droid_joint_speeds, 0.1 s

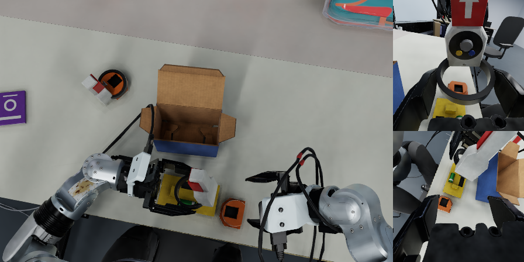R joints -61 -97 56 -23 50 -12 68, 205 -95 178, -8 72 -69, 90 36 26, 62. L joints -7 36 -13 -25 -38 18 -56, 196 5 122, 8 -100 1, -98 -8 18, 62. Camera 115 -26 899, 24 7 -97, 28 -96 0

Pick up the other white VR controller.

[0.10, -0.06, 0.07, -0.04, 0.18, 0.02, -0.14, 0.23, -0.16, -0.39, -0.31, 0.50, 0.40, -0.51, -0.06, 0.39]
